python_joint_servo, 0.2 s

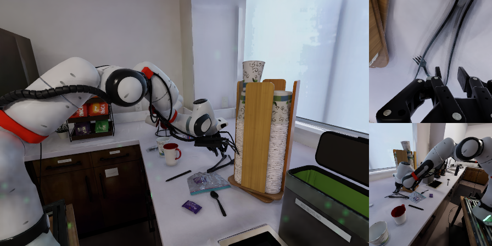R joints -1 51 8 -82 -13 158 -10, 817 79 64, 40 2 -92, -36 92 -14, 32. Camera 143 -574 512, 54 79 -27, 82 -58 -4
arm.servo_j([-0.014, 0.896, 0.135, -1.438, -0.231, 2.760, -0.173])
arm.gripper.move(0.032)

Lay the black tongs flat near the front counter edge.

arm.servo_j([-0.005, 0.918, 0.129, -1.420, -0.234, 2.762, -0.166])
